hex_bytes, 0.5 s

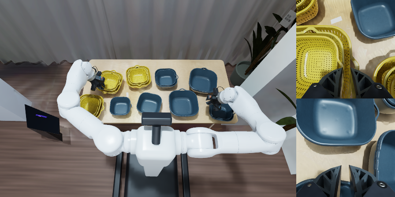R 420 1106 557, -30 91 29, 6 -29 96, 12. L -332 1120 677, 32 95 1, -24 9 -97, 12. Camera 1240, 0 89 46, 100 0 0

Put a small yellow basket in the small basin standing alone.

5E29F17807FD72184ADA46A575E77A8FE78AAF4D9C
